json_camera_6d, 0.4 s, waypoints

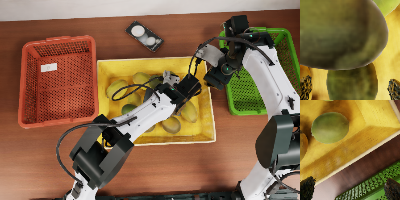R 211 -86 832, -19 20 96, 50 -82 27, 78. L 34 4 892, -18 -6 98, 96 23 19, 81. Camera 898, -1 -35 -94
{"right": {"position": [0.211, -0.086, 0.832], "rotation": [-0.843, -0.535, -0.055, 0.504, -0.822, 0.266], "gripper": 0.078}, "left": {"position": [0.034, 0.004, 0.892], "rotation": [0.237, -0.971, -0.019, 0.956, 0.230, 0.185], "gripper": 0.081}}

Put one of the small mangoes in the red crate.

{"right": {"position": [0.211, -0.086, 0.832], "rotation": [-0.842, -0.537, -0.056, 0.506, -0.820, 0.266], "gripper": 0.077}, "left": {"position": [0.030, 0.009, 0.911], "rotation": [0.272, -0.962, 0.005, 0.944, 0.267, 0.196], "gripper": 0.080}}
